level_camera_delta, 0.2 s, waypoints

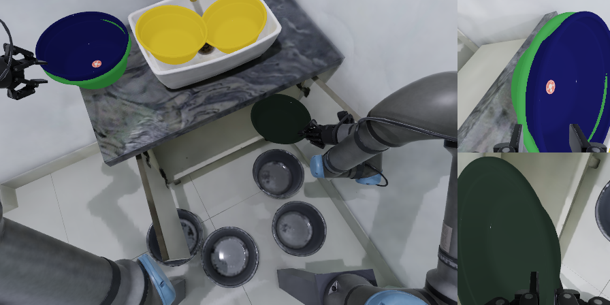R 299 905 451, -56 74 38, 53 67 -51, 14. L -541 575 487, 21 74 65, 25 -68 69, 47. Camera 752, 0 93 38, 100 0 0

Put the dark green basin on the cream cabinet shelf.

R426574566499500494486 L500500500500500500501
